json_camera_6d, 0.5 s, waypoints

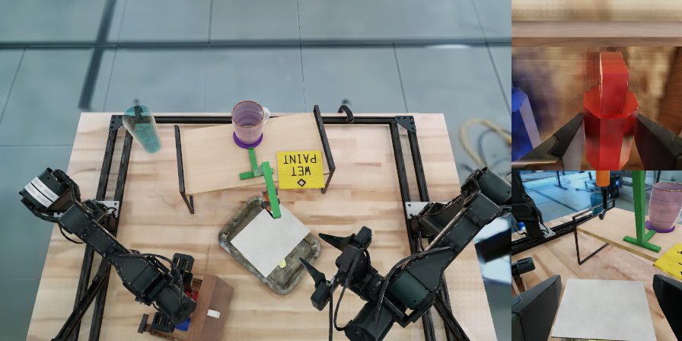R 123 167 796, -73 -42 54, 65 -68 34, 64. L -183 331 1000, 25 46 85, 22 -89 41, 32. Camera 1072, -1 -43 -91
{"right": {"position": [0.123, 0.167, 0.796], "rotation": [-0.225, -0.594, -0.773, 0.645, -0.685, 0.338], "gripper": 0.064}, "left": {"position": [-0.183, 0.331, 1.000], "rotation": [-0.943, -0.089, 0.322, 0.223, -0.885, 0.408], "gripper": 0.032}}

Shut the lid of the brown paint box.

{"right": {"position": [0.123, 0.168, 0.797], "rotation": [-0.222, -0.583, -0.781, 0.640, -0.692, 0.335], "gripper": 0.066}, "left": {"position": [-0.184, 0.332, 1.001], "rotation": [-0.942, -0.093, 0.322, 0.227, -0.886, 0.406], "gripper": 0.045}}
